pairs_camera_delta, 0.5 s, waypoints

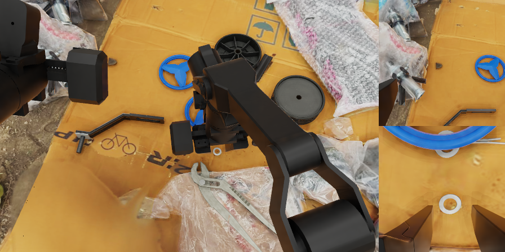R 60 47 728, 2 46 89, 99 -11 4, 29. L -185 -97 486, 9 -45 89, 99 12 -4, 86. Camera 700, 0 -42 -91

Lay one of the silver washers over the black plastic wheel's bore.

R: position x=+0 y=+6 z=+10 rotation rx=+0.1 ry=-0.1 rz=+0.0 grip=-1 | L: position x=+0 y=+0 z=+0 rotation rx=+0.1 ry=+0.0 rz=+0.0
